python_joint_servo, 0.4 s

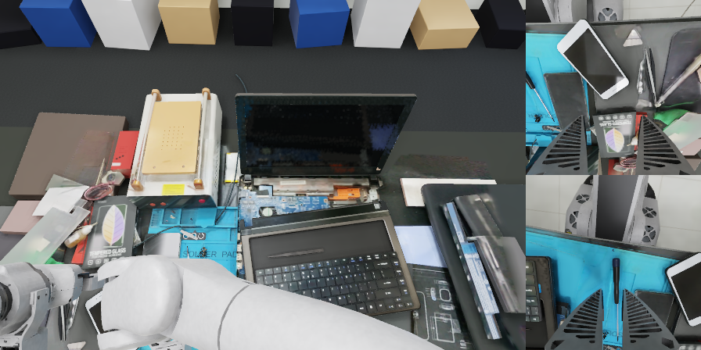R joints 22 -10 -126 -87 -4 26 52, 479 31 49, 11 2 -99, -19 98 -1, 32. L joints -22 64 120 -116 34 -27 -57, 531 229 91, 35 0 -94, -3 100 -1, 90. Camera 393 -108 752, 48 1 -88, 1 -100 0
right.servo_j([0.385, -0.171, -2.193, -1.520, -0.076, 0.445, 0.912])
right.gripper.move(0.032)
left.servo_j([-0.383, 1.114, 2.098, -2.026, 0.599, -0.469, -1.001])
left.gripper.move(0.090)

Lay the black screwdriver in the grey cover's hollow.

right.servo_j([0.377, -0.154, -2.188, -1.510, -0.079, 0.450, 0.909])
right.gripper.move(0.033)
left.servo_j([-0.382, 1.114, 2.098, -2.026, 0.600, -0.471, -1.003])
left.gripper.move(0.092)
